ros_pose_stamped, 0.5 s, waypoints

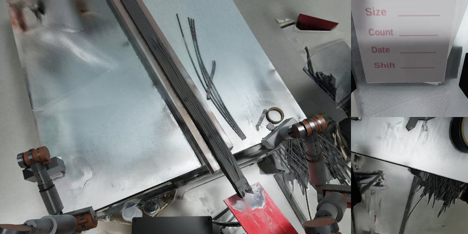R 458 -459 123, 28 -2 -96, 60 -78 19, 72. L 318 536 22, 1 0 -100, 39 -92 0, 72. Camera 72 -30 1315, 37 0 -93, -2 -100 -1
right_pose: {position: {x: 0.4582, y: -0.4593, z: 0.1232}, orientation: {x: 0.934, y: 0.329, z: 0.128, w: 0.054}}
right_gripper: {position: 0.0720}
left_pose: {position: {x: 0.3181, y: 0.5356, z: 0.0218}, orientation: {x: 0.980, y: 0.200, z: 0.003, w: 0.001}}
left_gripper: {position: 0.0720}

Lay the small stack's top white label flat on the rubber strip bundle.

right_pose: {position: {x: 0.4581, y: -0.4594, z: 0.1230}, orientation: {x: 0.934, y: 0.329, z: 0.128, w: 0.054}}
left_pose: {position: {x: 0.3184, y: 0.5357, z: 0.0183}, orientation: {x: 0.980, y: 0.200, z: 0.002, w: 0.003}}
